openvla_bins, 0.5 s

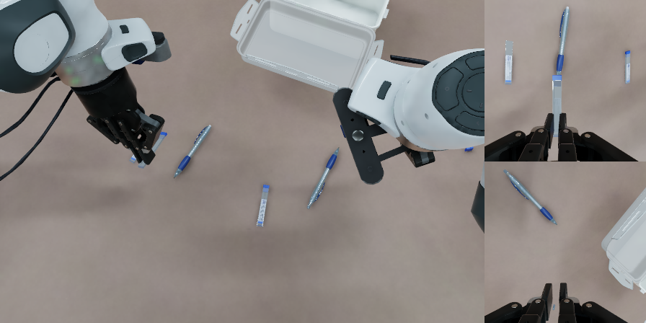R 235 -57 739, 11 -1 99, -33 -94 3, 13. L -154 -10 768, 24 65 72, 88 17 -44, 10. Camera 799, 1 -43 -90

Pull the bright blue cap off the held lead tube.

89 145 118 142 105 129 35 160 146 103 110 177 163 24
